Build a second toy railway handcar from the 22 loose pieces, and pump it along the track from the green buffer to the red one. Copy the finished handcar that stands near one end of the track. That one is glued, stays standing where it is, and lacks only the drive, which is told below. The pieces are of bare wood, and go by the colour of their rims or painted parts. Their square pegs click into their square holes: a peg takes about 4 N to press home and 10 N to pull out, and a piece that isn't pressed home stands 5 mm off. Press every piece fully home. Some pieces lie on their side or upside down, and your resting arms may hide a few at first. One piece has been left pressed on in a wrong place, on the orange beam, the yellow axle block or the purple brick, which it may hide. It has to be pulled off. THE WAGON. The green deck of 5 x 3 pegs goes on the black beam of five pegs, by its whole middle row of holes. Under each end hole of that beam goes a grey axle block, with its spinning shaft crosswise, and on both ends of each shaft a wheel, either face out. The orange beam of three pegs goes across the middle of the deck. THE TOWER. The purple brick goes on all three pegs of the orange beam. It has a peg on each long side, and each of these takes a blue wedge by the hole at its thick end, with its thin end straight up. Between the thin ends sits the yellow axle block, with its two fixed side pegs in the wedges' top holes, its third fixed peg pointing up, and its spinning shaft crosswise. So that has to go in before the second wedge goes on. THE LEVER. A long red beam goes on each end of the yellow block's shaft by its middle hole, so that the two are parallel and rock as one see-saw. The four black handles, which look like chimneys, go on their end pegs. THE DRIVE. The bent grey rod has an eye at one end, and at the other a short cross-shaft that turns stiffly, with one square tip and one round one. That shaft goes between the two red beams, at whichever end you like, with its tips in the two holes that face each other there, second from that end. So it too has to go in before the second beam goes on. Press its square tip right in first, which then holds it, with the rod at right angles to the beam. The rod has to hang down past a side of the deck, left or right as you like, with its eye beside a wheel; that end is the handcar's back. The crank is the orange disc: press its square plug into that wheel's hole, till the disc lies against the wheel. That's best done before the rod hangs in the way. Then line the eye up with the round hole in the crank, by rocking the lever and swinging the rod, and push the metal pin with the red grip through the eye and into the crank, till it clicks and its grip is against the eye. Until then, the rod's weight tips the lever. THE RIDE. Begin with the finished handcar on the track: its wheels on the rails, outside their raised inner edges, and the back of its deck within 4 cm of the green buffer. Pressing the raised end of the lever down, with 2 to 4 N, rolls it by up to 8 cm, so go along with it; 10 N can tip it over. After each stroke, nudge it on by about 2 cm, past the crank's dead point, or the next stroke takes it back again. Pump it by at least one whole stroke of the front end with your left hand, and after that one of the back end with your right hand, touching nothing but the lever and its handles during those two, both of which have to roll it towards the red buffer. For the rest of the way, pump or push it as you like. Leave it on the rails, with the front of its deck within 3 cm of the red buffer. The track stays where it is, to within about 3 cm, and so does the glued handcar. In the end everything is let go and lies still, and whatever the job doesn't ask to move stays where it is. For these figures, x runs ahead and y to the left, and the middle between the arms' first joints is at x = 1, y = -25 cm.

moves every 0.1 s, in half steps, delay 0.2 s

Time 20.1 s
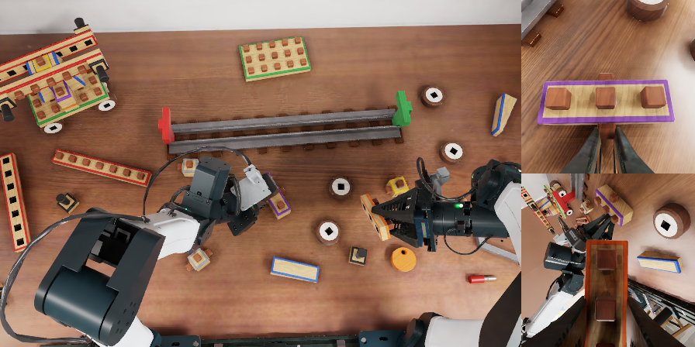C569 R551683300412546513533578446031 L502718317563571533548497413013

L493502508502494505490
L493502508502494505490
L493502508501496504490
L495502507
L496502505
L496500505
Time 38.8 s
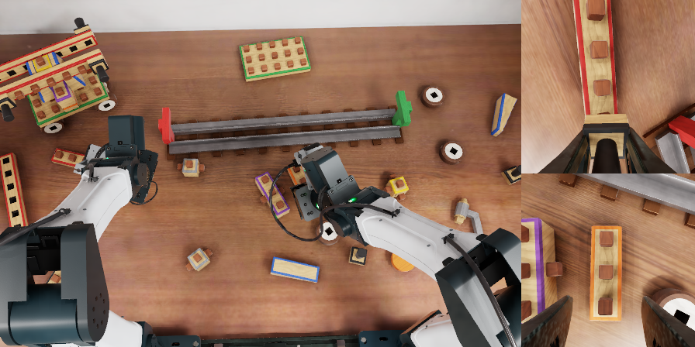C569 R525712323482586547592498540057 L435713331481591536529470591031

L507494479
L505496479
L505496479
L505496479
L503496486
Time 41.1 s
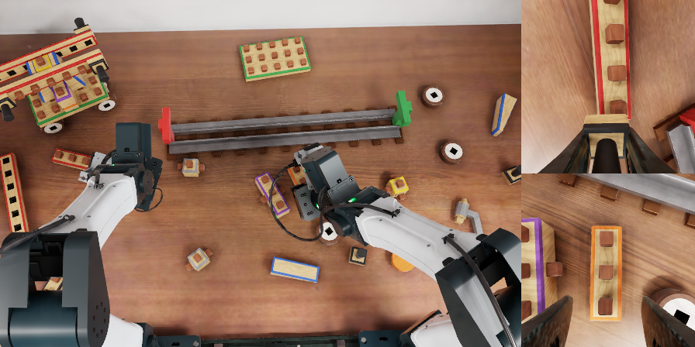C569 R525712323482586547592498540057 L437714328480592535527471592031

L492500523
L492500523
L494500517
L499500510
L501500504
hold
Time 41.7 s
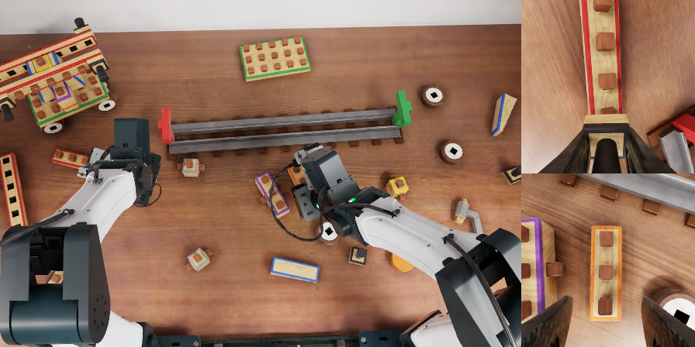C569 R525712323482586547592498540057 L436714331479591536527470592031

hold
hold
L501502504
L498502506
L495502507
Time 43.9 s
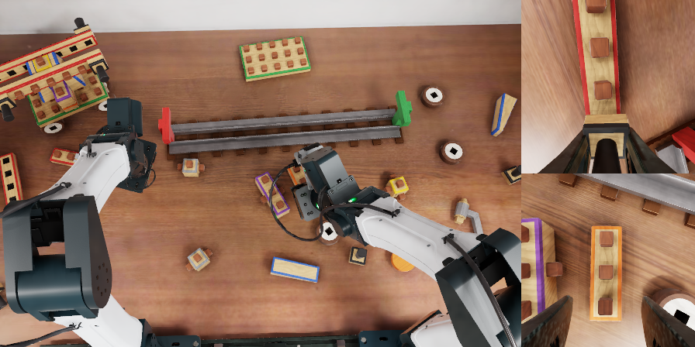C569 R525712323482586547592498540057 L434715335486597522525482595031

L505508498477498481490
L505508498477500481490
L507508498477500481490
L507516492480502485490
L508522488481502487490
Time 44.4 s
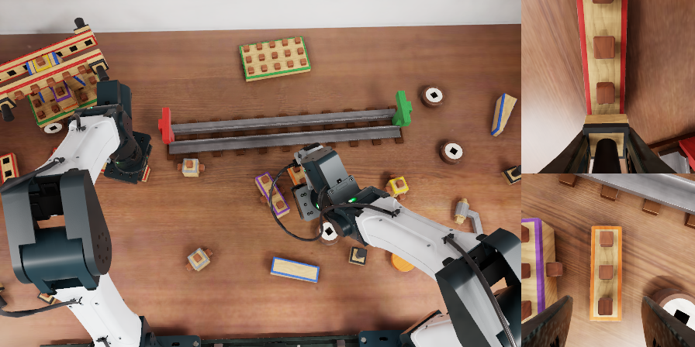C569 R525712323482586547592498540057 L433716335496600504521497598031

L508526484482500490490
L508526484486500493490
L509528480489500496490
L510530476491500497490
L512532472490500499490
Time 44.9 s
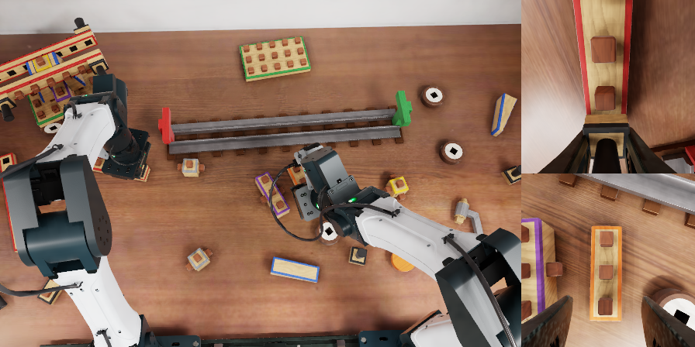C569 R525712323482586547592498540057 L433717335501600498521502598031

L512538466490500499490
L512538466490500499490
L512538466488500498490
L512538466488500498490
L512538466488500498490
L512538466488500498490
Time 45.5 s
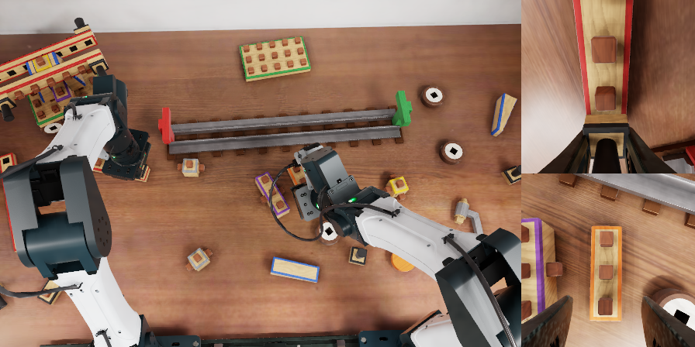C569 R525712323482586547592498540057 L433717335500600499521501598031

L512538466488500498490
L512538466488500498490
L512538466486500497490
L512538466486500497490
L510526476492500499490
L510514484496500499490
L508508488498500499490
L509504493
L509504493
L509504493
L509504493
L509504493
L509504493
L509504493
L507504492
L505504493
L503504492
L503504492
L503504492
L503504492500500500528
L503504492500500500528
L503504492498500499523
L503496499
L502494501
L501494503
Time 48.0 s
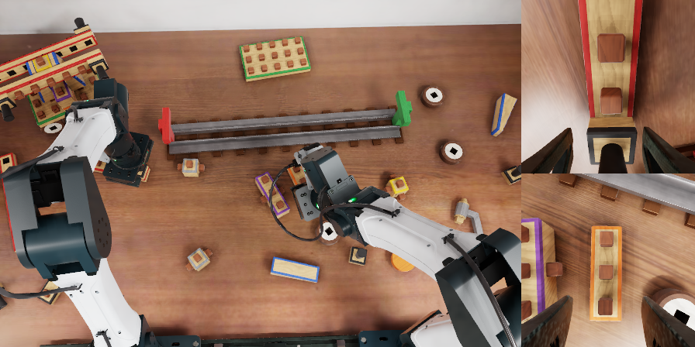C569 R525712323482586547592498540057 L433718334500600499521501598057

R524480510500508500500 L501464503
R548462521500516500500 L501434503
R586426534502526501500 L528392510512518496500
R614392548505536504500 L553360523526536492500
R626378540507538505500 L602374518538568483500
R622382526507536505500 L634404511542592477500
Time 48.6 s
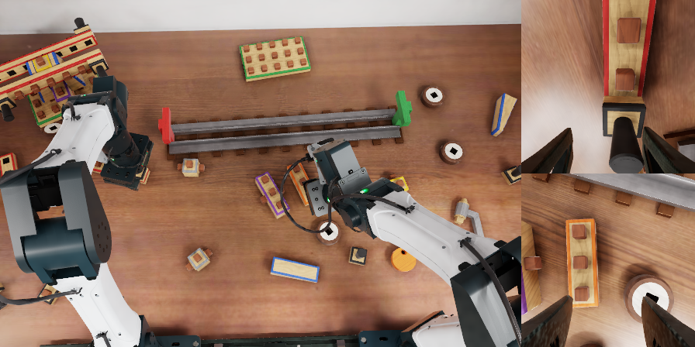C569 R537705325490589544596497528057 L437708330503600495527504596057

R604404505505528504500 L653444487538610475500
R590418497505524504500 L657474470534616476500
R552448497505512504500 L653486462537618479500
R523470502505504504500 L652484460541618478500
R504488499 L647482456544618477500
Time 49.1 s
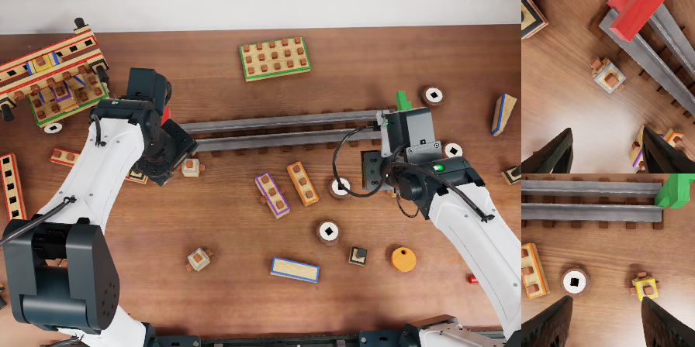C569 R559686327501588547600496505057 L467696330521596515576474559057

R503492499 L644484453546618478500
R504492499 L640488445548616478500
R504492499 L636490437550616477500
R504492501 L628490430555616475500
R502492501 L622492428556614473500
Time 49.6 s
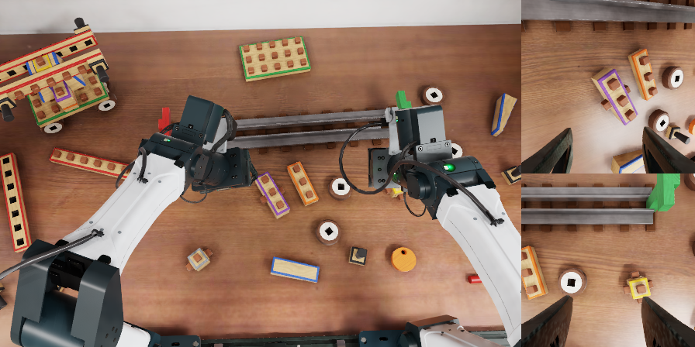C569 R559685327500588547600497506057 L497695321548586517587454484057

R500494500 L611496424559612472500
L606500420561612470500
L592512418562610467500
L584522417563608465500
L572540415561602464500
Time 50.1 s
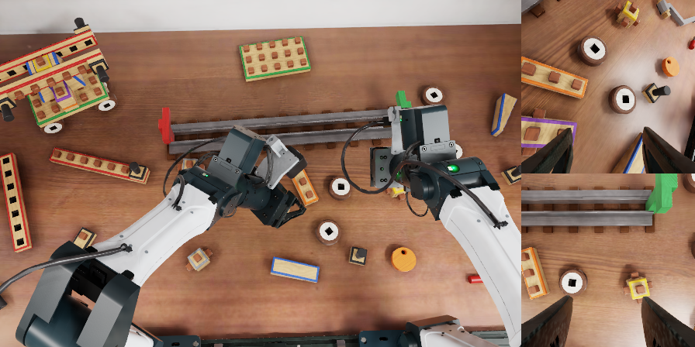C569 R559684327499588548600498506057 L521695308572569506543462418057

L568548416562600462500
L567554422552582467500
L569556431541566472500
L559548446523542483500
L547542461509524493500
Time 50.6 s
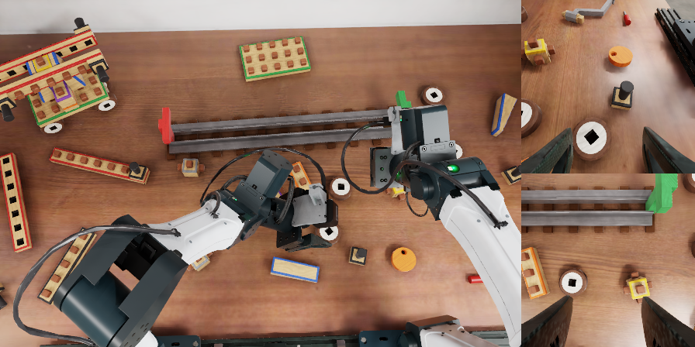C569 R559684327499588548600498506057 L536703295584553485486495401057

L526526479503512497500
L513512492501506498500
L506504502
L505502504
L505502504
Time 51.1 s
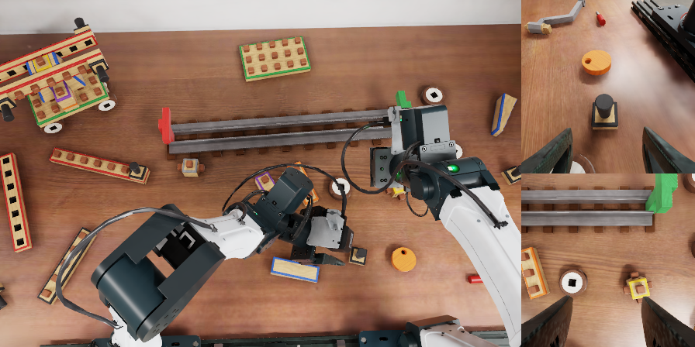C569 R559684327499588548600498506057 L542708290583551479476499403057

L505502504
L506502502
L505498504
L505494504
L503494503
L502496501
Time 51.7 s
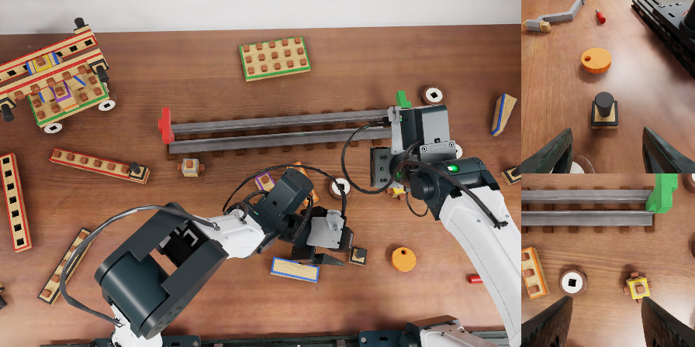C569 R559684327499588548600498506057 L542709290583551479476498403057

hold
hold
L513506498
L525514496
L521514495
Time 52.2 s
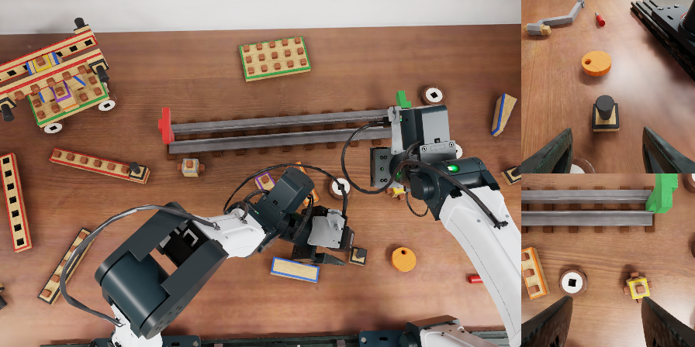C569 R559684327499588548600498506057 L543709290584550479475500403057

L520518492
L520516496497494503500
L522516499497494503500
L513516498496492505500
L510514501496492505500
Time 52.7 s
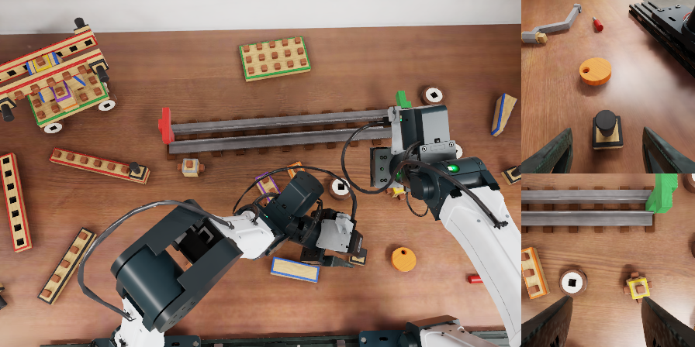C569 R559684327499588548600498506057 L548711288584549477473502404057

L513514500496492505500
L513516500496494505500
L511516500496494505500
L510512501498494506500
L508510503498494506500
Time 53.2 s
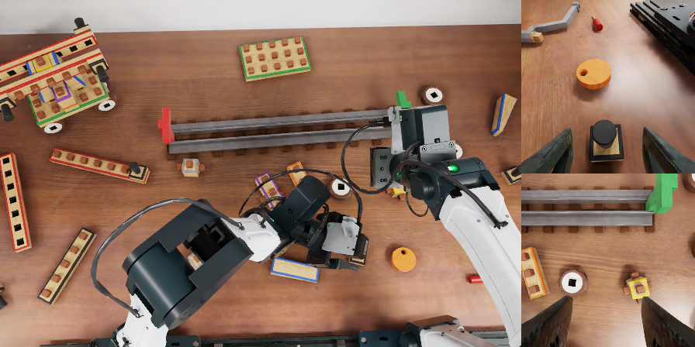C569 R559684327499588548600498506057 L550713288584549477473501404057

L506508502498494506500
L501508503496492505500
L499508502496494505500
L499510502496494505500
L497510501496494505500
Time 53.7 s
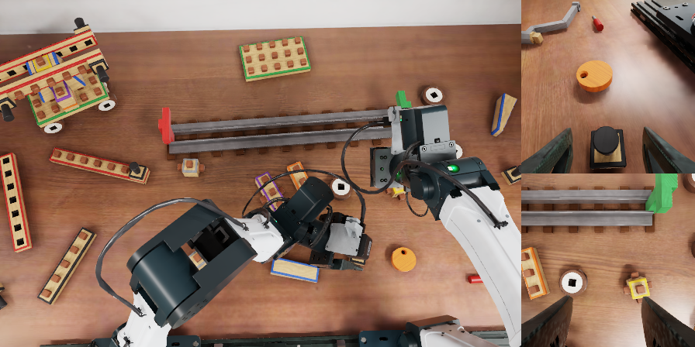C569 R559684327499588548600498506057 L551713288584549478473502404057

L497508501498494506500
L498504499
hold
hold
hold
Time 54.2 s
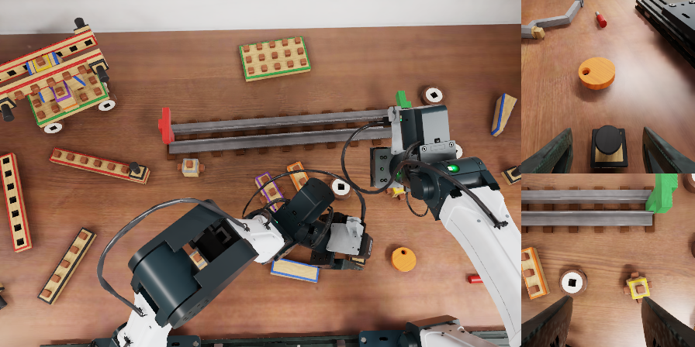C569 R559684327499588548600498506057 L551714288584550480476500403057

hold
hold
hold
L499500497500502500460
L499500497501502498460
L498498499501502498464
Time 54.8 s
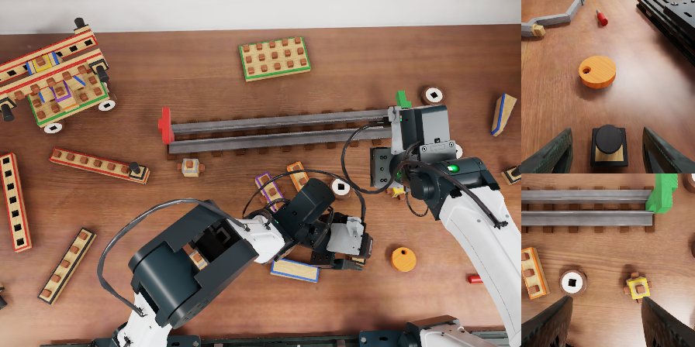C569 R559684327499588548600498506057 L551714288584551480476500403037

L498498499501502498482
L498498499501502498483
L498498499501500498484
L499498497501502498484
hold
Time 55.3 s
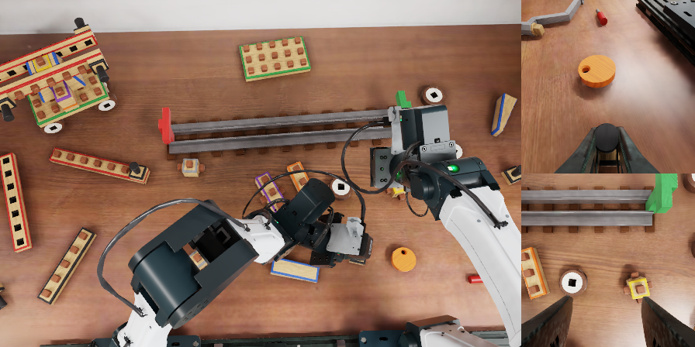C569 R559684327499588548600498506057 L551714288584551480476500403018

hold
hold
hold
hold
hold
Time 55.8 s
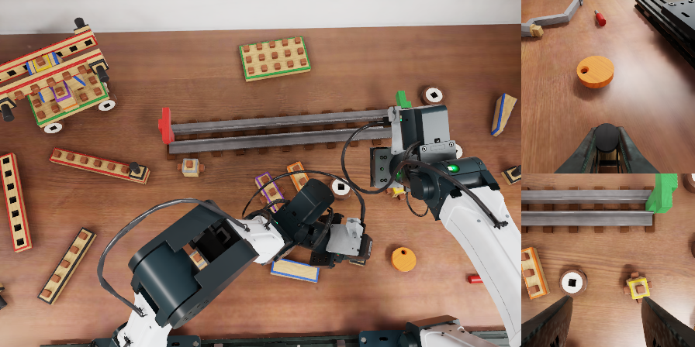C569 R559684327499588548600498506057 L551714288584550479476500403018

L500468500
L500438500
L492386512503492499490
L491342526508484494490
L467348575515468495490
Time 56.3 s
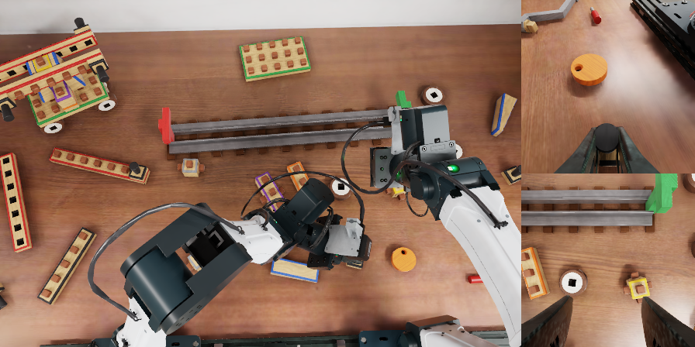C569 R559684327499588548600498506057 L549710285581553477475495403018

L445376623518452496490
L416424657516442501490
L402452661514442507490
L392462653514444509490
L387460649516446508490
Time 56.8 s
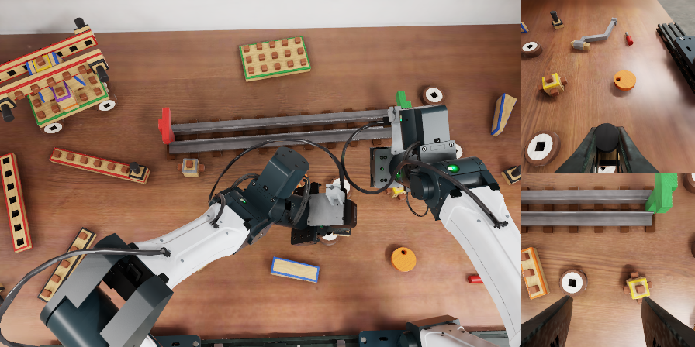C569 R559684327499588548600498506057 L535690303584555501500502400018

L379456642519450507490
L370456635518452508490
L362460623518454510490
L356460615519454511490
L347462604519454513490
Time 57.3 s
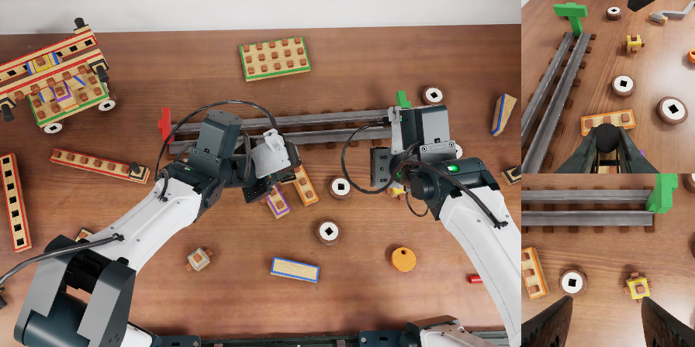C569 R559684327499588548600498506057 L509689328574560530533505406017

L342462595516454514490
L335464584514456515490
L331464577514456515490
L327466565513456517490
L324470555511456518490
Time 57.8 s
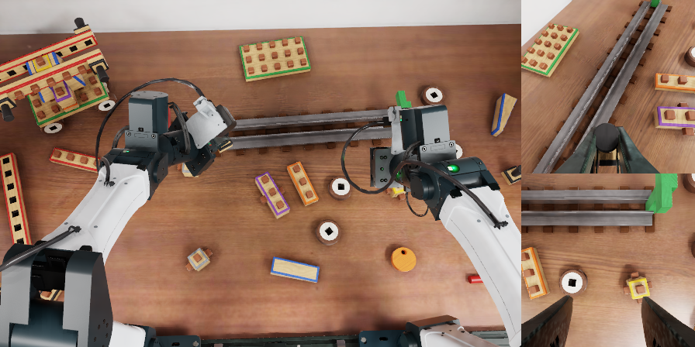C569 R559684327499588548600498506057 L476688344557564552560511421017

L320474541509456518490
L317478534509456518490
L315486520504456518490
L315492514502456520490
L315504508500458519490
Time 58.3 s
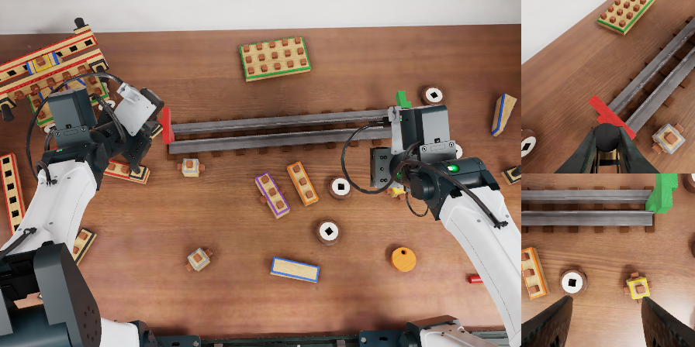C569 R559684327499588548600498506057 L441686349533566568579519442017

L313516501496456518490
L322536501495458515490
L330546507495460515490
L371564517495470513490
L408580521496478511490
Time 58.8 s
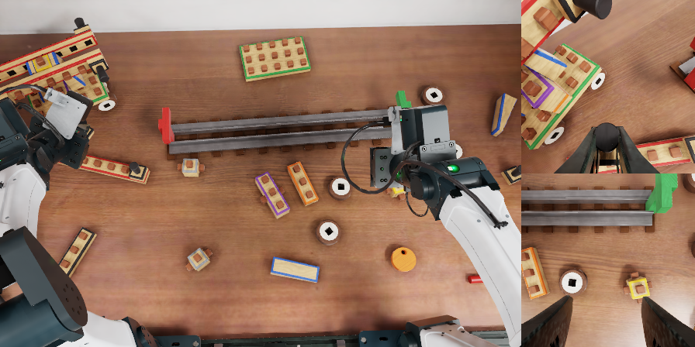C569 R559684327499588548600498506057 L407691348508569572591525466017

L447574518497486508490
L467568510497490503490
L477546498496492501490
L484536492492492499490
L484526492494492500490
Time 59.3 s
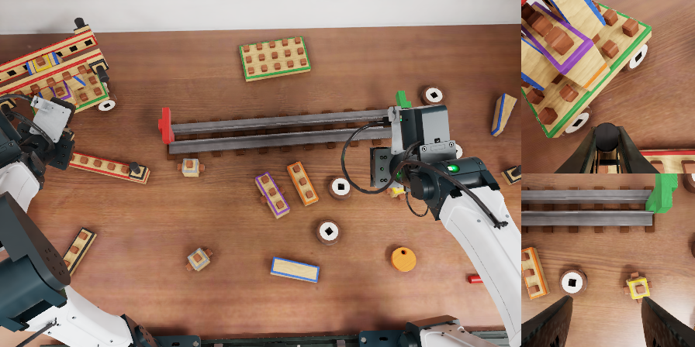C569 R559684327499588548600498506057 L397703352501568573591529472017

L484522492494494500490
L486522493494494500490
L486522493494494500490
L487518495496494501490
L491510497
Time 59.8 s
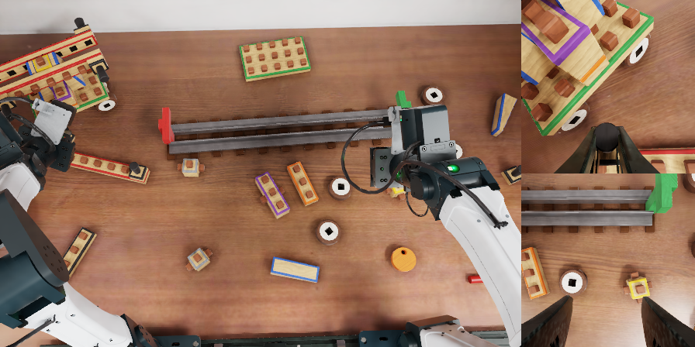C569 R559684327499588548600498506057 L396704351500569572592529473017

L494502500
hold
hold
hold
hold
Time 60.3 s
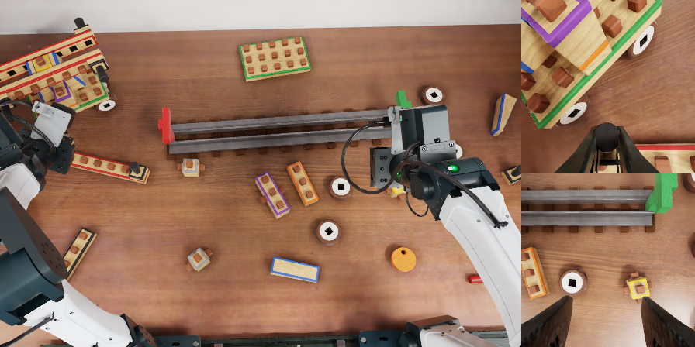C569 R559684327499588548600498506057 L395706351498570571592529474018

L499502497
L496506492500502500490
L498510489
L500512487
L503512491499506497490
L501510490499506497490
L501506492499506497490
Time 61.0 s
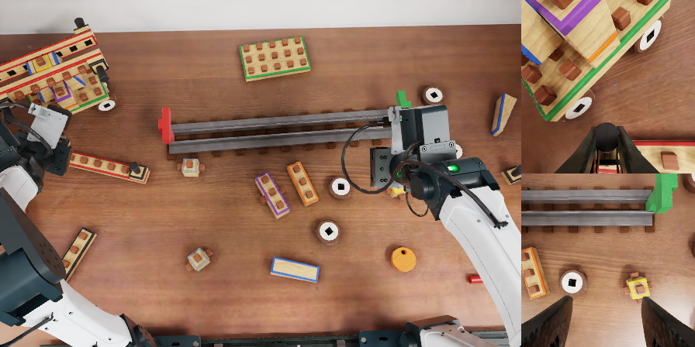C569 R559684327499588548600498506057 L393707350497570571592529475017

L501504492501506498490
L502504494501506498490
L502504494501508498490
L506502496501508498490
L507500498501508498490
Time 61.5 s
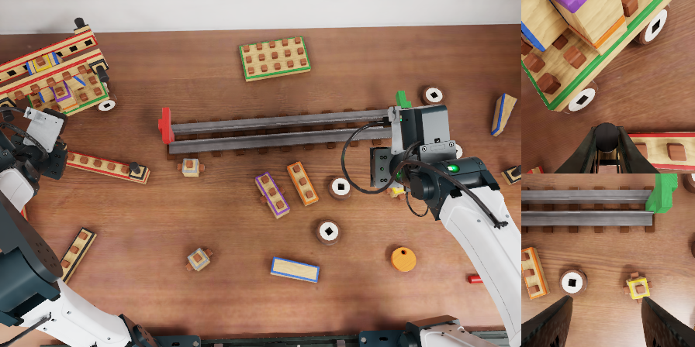C569 R559684327499588548600498506057 L391708348497571571593529476017

L510500501501506498490
L510500501501506498490
L510500501501506498490
L510498501501506498490
L508500501
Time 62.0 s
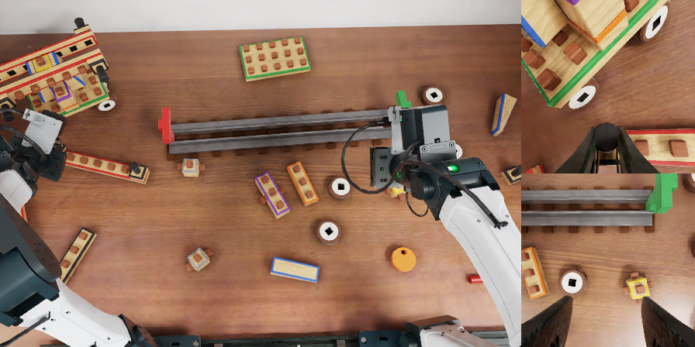C569 R559684327499588548600498506057 L391708348497570571592529475017

L506498502
L504498501
hold
hold
hold
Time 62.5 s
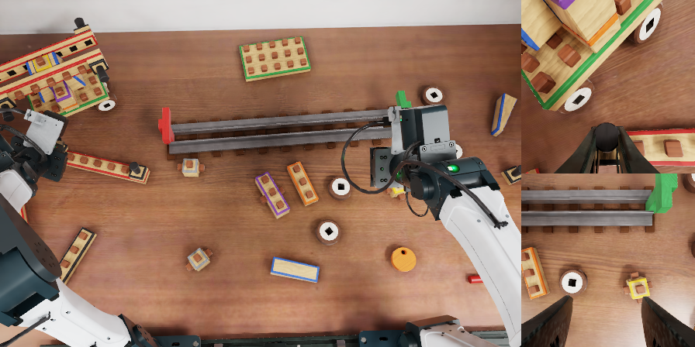C569 R559684327499588548600498506057 L392708348500570571592528473017

L498500499
L494500498
L492500497
L491500495
L489500496
L489500496
L489500496
L487500495
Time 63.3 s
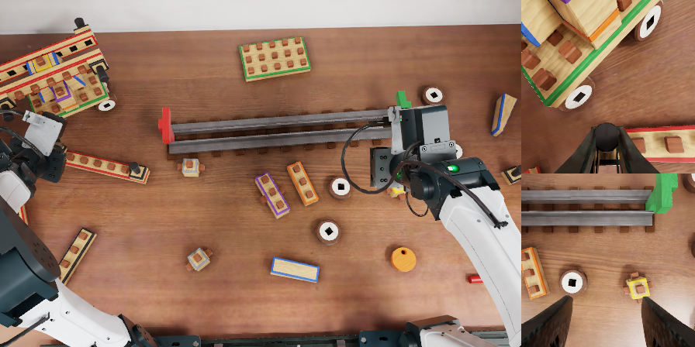C569 R559684327499588548600498506057 L391708347500570571592528473017

L488498498
L492498499
L493496502
L493496502
L493496502
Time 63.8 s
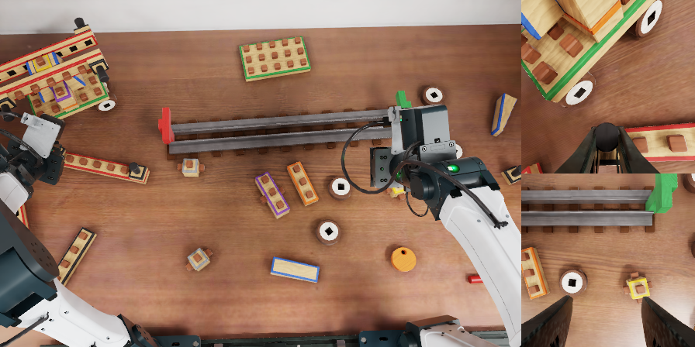C569 R559684327499588548600498506057 L390708346500571571592527472017

L493496502
L495496502
L495496502
L495496502
L495496502
L497496503
L499498502
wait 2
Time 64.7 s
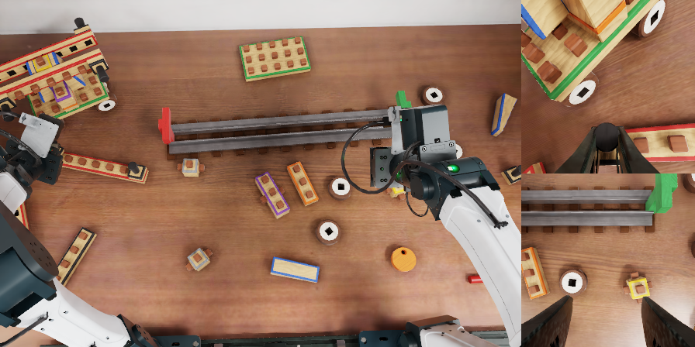C569 R559684327499588548600498506057 L389708346500570571592528473017

hold
L497502497502496494490
L494506492507494486490
L493506491512494479490
L496510488512494472490
L504514489513496469490
L508516488512498466490
L511520487512500464490
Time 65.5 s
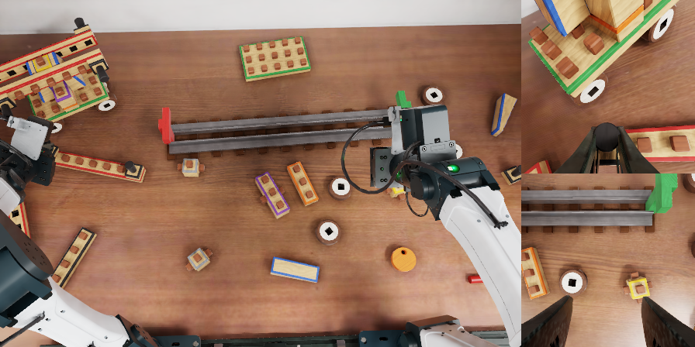C569 R559684327499588548600498506057 L386707346503564577595523477017

L512522485511500463490
L512522485511500463490
L512524485511498463490
L511546481501494466490
L512562472492490470490
